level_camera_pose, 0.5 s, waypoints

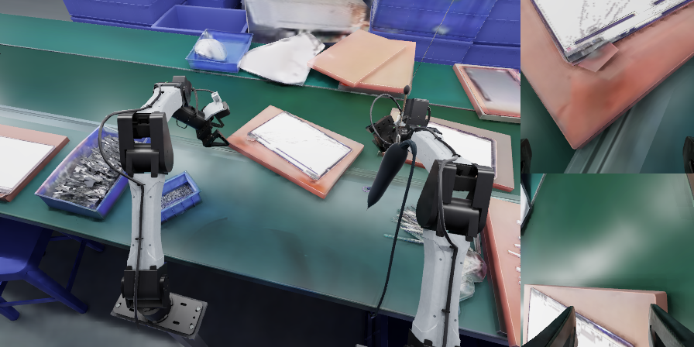R 375 634 709, -20 61 77, 54 72 -44, 47. L -127 638 715, 68 71 18, 26 0 -97, 95. Camera 719, 0 76 64, 100 0 0
R594658427480561577554572456047 L468659429568571518526500403095

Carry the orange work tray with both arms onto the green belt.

R594656427480560577555572458048 L467657427570569517525498403096
